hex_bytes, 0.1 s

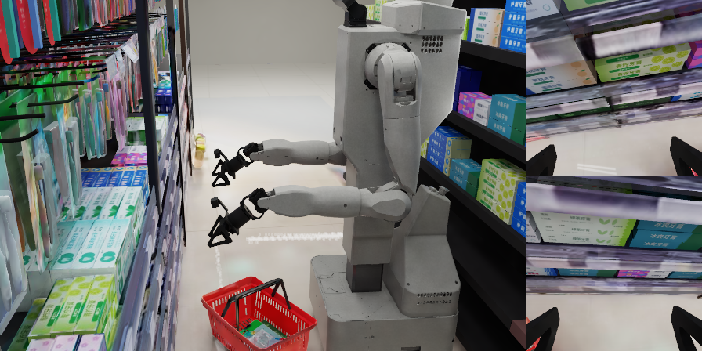R -211 795 2133, -80 60 4, -6 -15 99, 89. L -170 794 1562, -78 61 -13, -4 15 99, 89. Base. Head 0 43. Camera 1414, 0 34 94, 100 0 0

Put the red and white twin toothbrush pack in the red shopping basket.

80080080080080080001E80080080080080080001B7FD7C2800800800
